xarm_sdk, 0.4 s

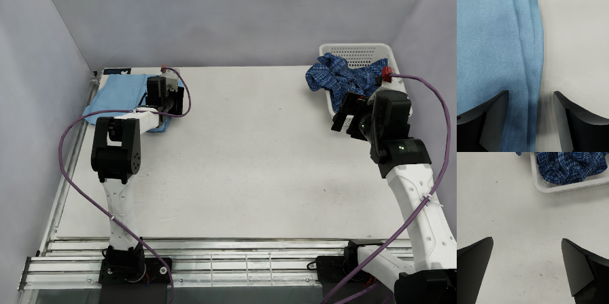R 327 -291 256, 86 -3 -50, -15 -97 -20, 84. L 582 251 32, 82 -8 -57, -17 -98 -10, 55. Camera -172 13 943, 51 3 -86, 0 -100 -3
right.set_servo_cartesian([327.5, -291.4, 256.1, -158.6, -57.3, -26.9])
right.set_gripper_position(850)
left.set_servo_cartesian([582.1, 251.5, 32.0, -169.9, -54.8, -18.1])
left.set_gripper_position(556)

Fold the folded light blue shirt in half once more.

right.set_servo_cartesian([327.5, -291.4, 256.2, -158.6, -57.3, -27.0])
left.set_servo_cartesian([583.7, 251.1, 30.8, -169.7, -55.1, -18.3])
left.set_gripper_position(554)
